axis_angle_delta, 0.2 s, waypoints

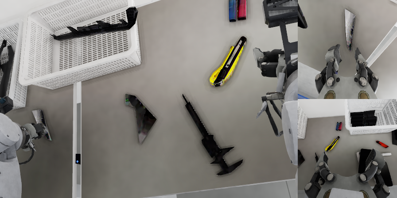R 457 -245 204, 81 13 -58, 15 -99 0, 121. L 299 434 49, 24 34 -91, 63 -77 -12, 42. Camera 161 -207 727, 32 38 -87, 12 -93 -36

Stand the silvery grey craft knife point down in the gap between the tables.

left position: 0.4 0.3 -0.5; rotation: -0.55 0.50 0.67 0.2; gripper: 4.1
